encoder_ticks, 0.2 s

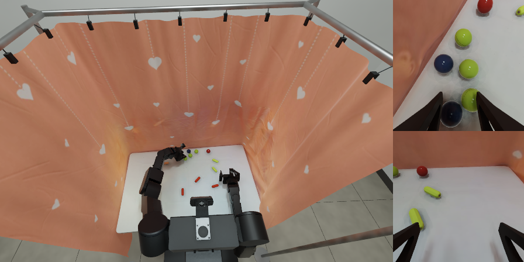R joints 5 4 -1 -105 -5 0 33, 441 -219 66, 92 3 -38, 2 -100 -2, 99. L joints 50 -15 -31 41 26 -53 -39, 608 112 53, 33 -60 -73, -87 -49 0, 43. Camera -117 26 1252, 63 -2 -78, -3 -100 -1
2100,2096,2038,853,1987,2054,2420,99,2617,1877,1693,2520,2346,1447,1608,43

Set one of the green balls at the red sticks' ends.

2103,2094,2040,853,1991,2052,2418,99,2626,1899,1679,2500,2327,1446,1635,44
